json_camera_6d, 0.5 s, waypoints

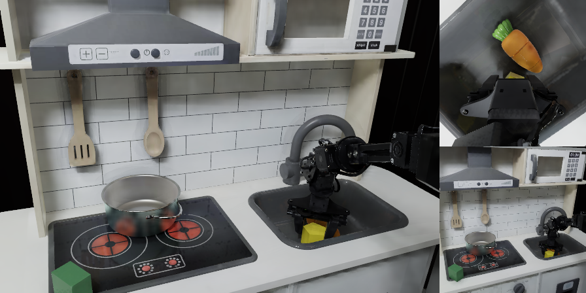R 164 141 678, 3 80 60, 96 15 -25, 38. Camera 356, 4 -93 -38
{"arm": {"position": [0.164, 0.141, 0.678], "rotation": [0.291, -0.586, 0.756, 0.956, 0.152, -0.250], "gripper": 0.038}}

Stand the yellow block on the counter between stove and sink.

{"arm": {"position": [0.137, 0.085, 0.655], "rotation": [0.278, -0.583, 0.763, 0.960, 0.143, -0.241], "gripper": 0.000}}
